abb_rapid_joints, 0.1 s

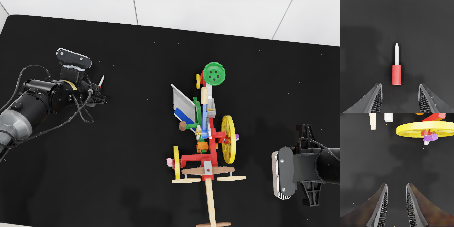R joints 5 74 -61 16 66 -99, 262 -222 165, 22 30 -93, 95 14 27, 19. L joints -11 101 -67 -2 29 5, 435 228 65, 49 -11 -86, -22 -98 0, 38. Camera 103 -8 800, 36 3 -93, 9 -100 0
T_ROB_R: MoveAbsJ [4.9,73.6,-60.6,15.8,66.1,-99.2], vmax, fine, tool0;
T_ROB_R: g_MoveTo 18.8;
T_ROB_L: MoveAbsJ [-10.6,101.3,-67.5,-2.2,28.6,4.9], vmax, fine, tool0;
T_ROB_L: g_MoveTo 37.6;

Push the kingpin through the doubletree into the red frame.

T_ROB_R: g_MoveTo 18.4;
T_ROB_L: MoveAbsJ [-10.6,102.1,-66.7,-2.0,27.2,4.8], vmax, fine, tool0;
T_ROB_L: g_MoveTo 36.8;
